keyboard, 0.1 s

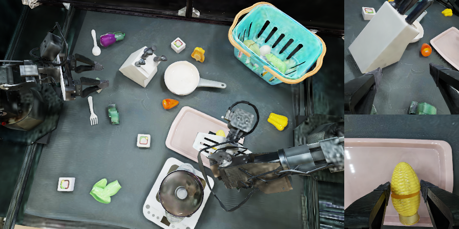R 144 637 96, 14 89 44, 92 5 -39, 37. L -192 574 273, 88 40 24, 38 -33 -86, 62. Camera 699, 1 96 26, 100 -1 0

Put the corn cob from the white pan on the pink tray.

R> d1 f6 s1 x7
